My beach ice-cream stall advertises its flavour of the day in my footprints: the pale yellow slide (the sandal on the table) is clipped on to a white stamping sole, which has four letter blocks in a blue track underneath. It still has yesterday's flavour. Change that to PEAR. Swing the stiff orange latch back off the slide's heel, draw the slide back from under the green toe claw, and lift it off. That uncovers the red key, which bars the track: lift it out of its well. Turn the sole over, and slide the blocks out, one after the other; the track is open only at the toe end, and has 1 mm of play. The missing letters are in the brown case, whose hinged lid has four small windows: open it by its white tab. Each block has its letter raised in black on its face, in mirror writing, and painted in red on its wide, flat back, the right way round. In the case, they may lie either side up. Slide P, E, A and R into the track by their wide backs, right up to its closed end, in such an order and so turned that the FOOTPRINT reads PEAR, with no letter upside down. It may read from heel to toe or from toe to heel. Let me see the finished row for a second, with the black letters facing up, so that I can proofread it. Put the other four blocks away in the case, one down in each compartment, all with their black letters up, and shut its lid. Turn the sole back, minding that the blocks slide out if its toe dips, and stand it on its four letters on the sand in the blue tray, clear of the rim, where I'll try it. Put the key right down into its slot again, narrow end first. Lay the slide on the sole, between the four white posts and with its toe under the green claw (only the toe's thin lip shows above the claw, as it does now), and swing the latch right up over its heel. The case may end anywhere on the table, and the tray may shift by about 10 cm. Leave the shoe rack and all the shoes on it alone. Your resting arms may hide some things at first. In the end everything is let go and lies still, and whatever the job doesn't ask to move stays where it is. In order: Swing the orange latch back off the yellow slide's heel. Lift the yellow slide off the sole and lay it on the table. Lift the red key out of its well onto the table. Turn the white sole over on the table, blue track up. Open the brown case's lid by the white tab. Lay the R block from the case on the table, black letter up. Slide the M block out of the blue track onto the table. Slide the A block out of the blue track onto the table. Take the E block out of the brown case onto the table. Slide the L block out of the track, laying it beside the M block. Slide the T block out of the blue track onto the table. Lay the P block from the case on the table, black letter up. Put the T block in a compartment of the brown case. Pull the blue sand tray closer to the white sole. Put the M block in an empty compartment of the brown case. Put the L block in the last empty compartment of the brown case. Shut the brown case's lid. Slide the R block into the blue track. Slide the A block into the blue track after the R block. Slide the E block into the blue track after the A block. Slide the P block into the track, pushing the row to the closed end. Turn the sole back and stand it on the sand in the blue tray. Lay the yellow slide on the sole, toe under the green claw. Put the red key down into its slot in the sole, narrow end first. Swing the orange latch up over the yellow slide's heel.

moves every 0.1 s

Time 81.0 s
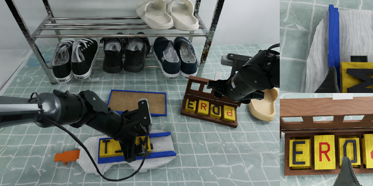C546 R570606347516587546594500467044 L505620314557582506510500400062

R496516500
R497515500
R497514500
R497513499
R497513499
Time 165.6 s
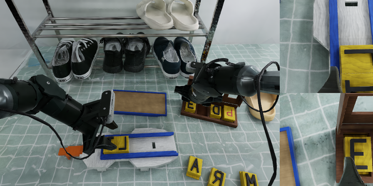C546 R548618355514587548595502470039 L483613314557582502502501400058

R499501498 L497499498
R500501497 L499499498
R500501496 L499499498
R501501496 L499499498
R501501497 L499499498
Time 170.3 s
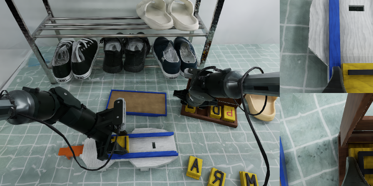C546 R549627359515587547595501468034 L490620314558582502504500400052

R499501499500500500495 L500500499500500500495
R499501499500500499495 L500500499500500500495
R498501499500499499495 L499500500500500500495
R498501499499499500495 L499500500500500500495
R497501499499499500495 L499499500500500500495
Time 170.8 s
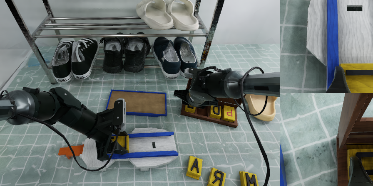C546 R550627360515587548595501468026 L490620314558582502503500400048

R497501499499500500495 L500499500500500500509
R497501500500500500495
R498501500500500500495
R498501499500500500495
R499501499500500500495
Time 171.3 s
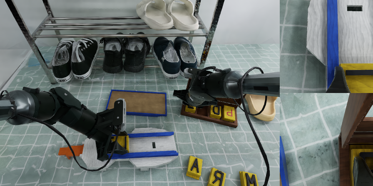C546 R549627360515587548595501469019 L490620314558582502503500400048

R499501499500500500495
R500501499499500500495
R500501499499501500495
R500501499500501500495
R500500500500501500509
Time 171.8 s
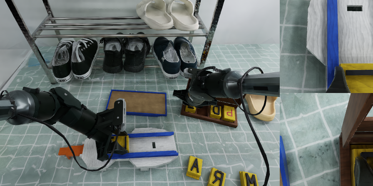C546 R549627360515587548595501469017 L490620314558582502503500400048

hold
hold
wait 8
L505501500
L510502500
L523501501
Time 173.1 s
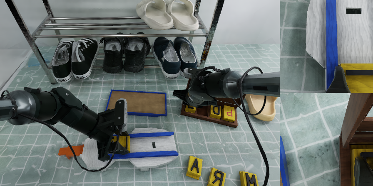C546 R549627360515587548595501468017 L492620313558582502503500400048

L533501502
L540502503
L540502504
L529502504
L524502504
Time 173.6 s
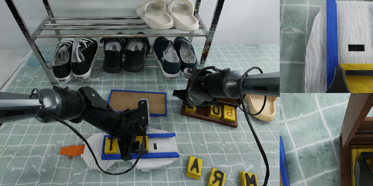C546 R549627360515587548595501468017 L505620313558582501501500400048

L522502504
L522502504
L520502504500499499500
L513502503
L511502503
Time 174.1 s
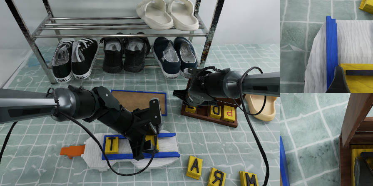C546 R549627360515587548595501468017 L512620314558581500501499400048

L510503503
L511503503
L511502503
L511503503
L511503503
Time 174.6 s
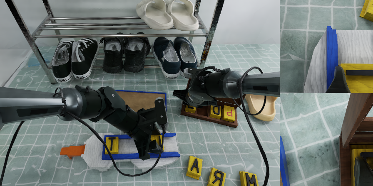C546 R549627360515587548595501468017 L515620314559581500502499400048

L508502503
L505503503
L503503503
L502503503
L502503503
L502503503
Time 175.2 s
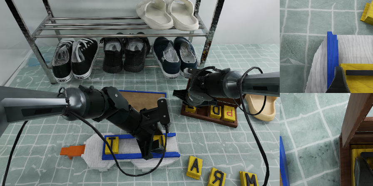C546 R549627360515587548595501468017 L517620314559581500502499400048

L501502502
L500502501
hold
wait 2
R500500500500499500522
R500500500500499500522
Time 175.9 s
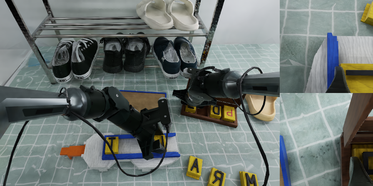C546 R548627360515587548595501469032 L517620314559581500502499400048

R501500500500500500512
R503501499
R503501499
R502501499
R502501499
R502501499
R501489498
R500477496
R498470487
R493463481
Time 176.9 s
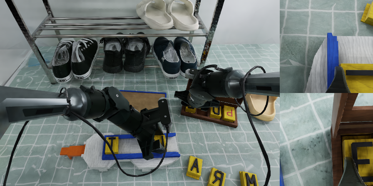C546 R551626355518588543594498465039 L518620314559581501502499400048

R490465489504497502500
R488472499505496502500
R489478505505496502500
R490480507505497502500
R490480508505497503500
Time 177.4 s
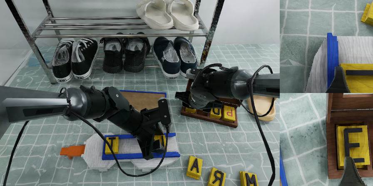C546 R550623352518589542594497466039 L518620314559581501502499400048

R490480508505497503500
R491482508505497503500
R493487507504498502500
R495493504
R498497502
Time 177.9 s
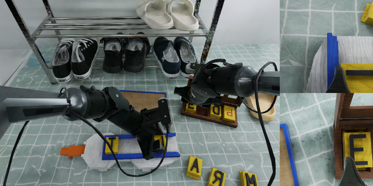C546 R548619353516587546594500467039 L518620314559581501502499400048

R499498501
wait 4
R503506509
R504511515501499499500
R504515518
R505517517
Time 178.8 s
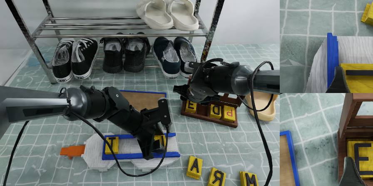C546 R548620357515587548595500469039 L518620314559581501502499400048

R505517512
R504517507
R503515505
R503515503
R504516501
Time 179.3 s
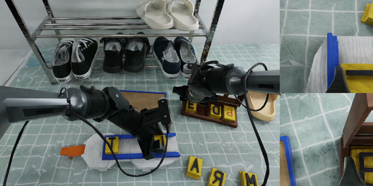C546 R548623360515586548596500470039 L518620314559581501502499400048

R504514500
R504516499
R504517499
R504516499
R505514498
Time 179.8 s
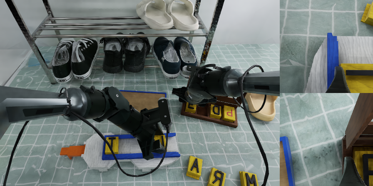C546 R548625360515586549596500470039 L518620314559581501502499400048

R505512498
R505511498
R505510498
R505510498
R504509498
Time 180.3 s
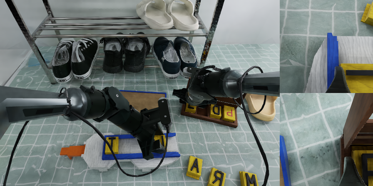C546 R549627360515586548595500470039 L518620314559581501502499400048

R502505499
R500502500
hold
hold
R500501500499500500461
R500501500500500500461
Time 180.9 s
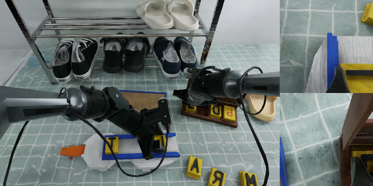C546 R549627360515586548595500469024 L518620314559581501502499400048

R500502499499500500476
R502502498
R503502498
R503501498
R503501498
R502501498
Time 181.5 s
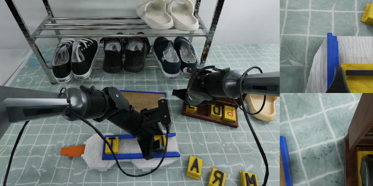C546 R548627361514586548595501470004 L518620314559581501502499400048

R502501498
R502501499
R502501499
R502501499
R502501499
R502501499
R502501499
R501501499
hold
R502501499
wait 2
R501501499500500500535
R501501499500500500535
R499500500501499500525
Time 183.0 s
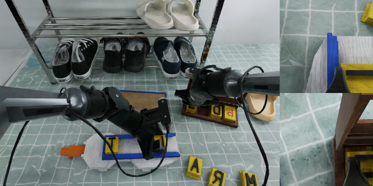C546 R551627359518587546594498467035 L518620314559581501502499400048

R492500502501497502506
R490501502502497502500
R490500502502497503500
R489500503502497503500
R489501502502496503500
R489500502502497503500
R489489500502497503500
R488477498502497502500
R487470489501497502500
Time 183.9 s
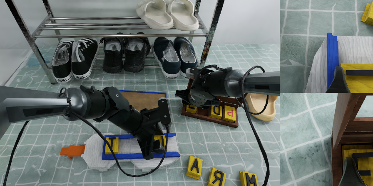C546 R552627358518588545594497467038 L518620314559581501502499400048

R486463482502497503500
R486467488504497503500
R487476497505497503500
R489483503505498503500
R490485505504498503500
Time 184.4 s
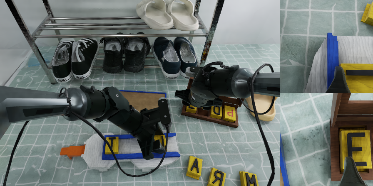C546 R550622353518588544595496468038 L518620314559581501502499400048

R491484505505498503500
R490484506505498503500
R491486506504498503500
R493490505503498502500
R495493504502499502500
